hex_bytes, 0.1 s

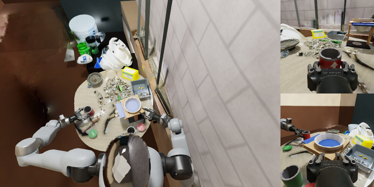R 17 1098 402, -77 39 51, 55 -1 83, 37. L -435 1219 447, 74 34 58, 62 -1 -79, 71. Camera 1281, 0 89 45, 100 -1 0

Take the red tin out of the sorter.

800800800800800800A487E47FA80E800800800B3E
